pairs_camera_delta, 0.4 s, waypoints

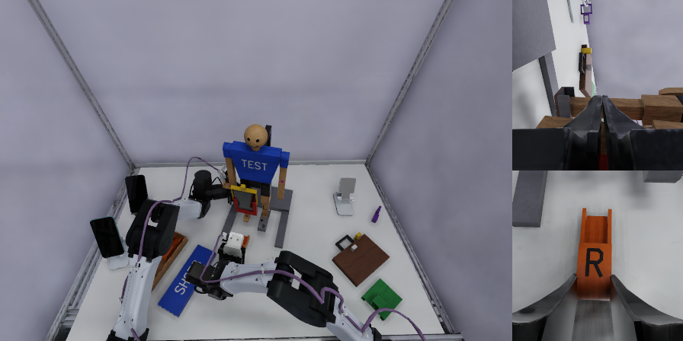R -63 294 839, 25 -39 89, 97 17 -20, 31. L -20 91 912, 96 -14 24, 10 -63 -77, 0. Camera 836, 0 -69 -72

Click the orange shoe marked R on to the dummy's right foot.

R: position x=-4 y=-28 z=-18 rotation rx=+2.8 ry=-2.1 rz=-0.4 grip=-31 | L: position x=+0 y=+0 z=+0 rotation rx=+0.1 ry=+0.0 rz=+0.0
